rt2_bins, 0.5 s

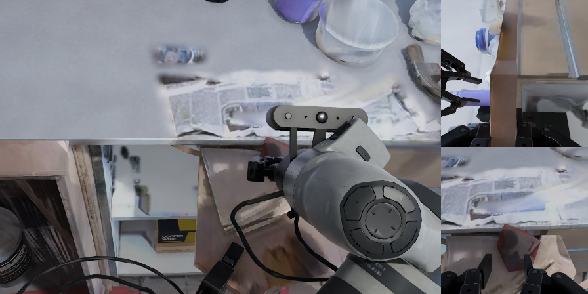R 139 -211 41, 64 -3 -77, -5 -100 0, 43. L 23 -137 -43, 82 -58 0, 0 0 -100, 23. Camera -250 -2 696, 53 -15 -83, -8 -99 13

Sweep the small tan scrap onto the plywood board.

0 84 136 139 128 120 178 132 128 128 128 128 128 128 254
